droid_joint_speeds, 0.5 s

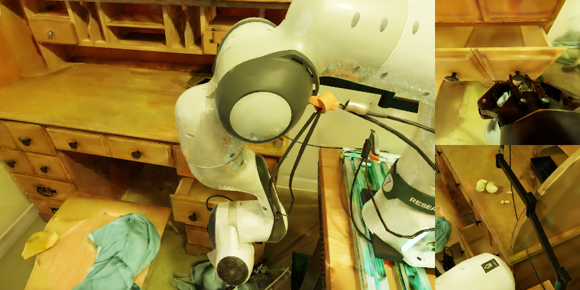R joints 13 76 -5 -113 -90 137 14, 335 -117 -264, 4 -77 -64, -100 -5 -1, 35. Camera 282 418 509, 20 -77 -61, -97 -25 0

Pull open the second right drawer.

[0.12, 0.01, 0.20, 0.08, 0.24, -0.18, -0.07, 1.00]
